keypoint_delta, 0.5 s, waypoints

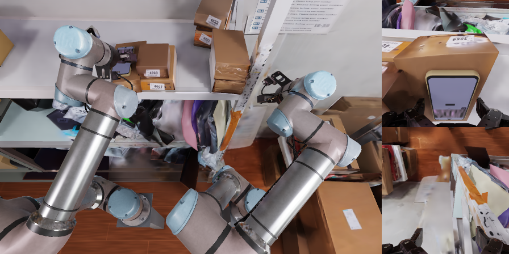R 350 654 506, 0 86 50, -100 3 -4, 88. L -260 551 606, 6 76 64, -100 9 -1, 87. Camera 1186, 2 87 50, 100 -2 0

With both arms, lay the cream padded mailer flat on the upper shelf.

L494442450497500501506498501
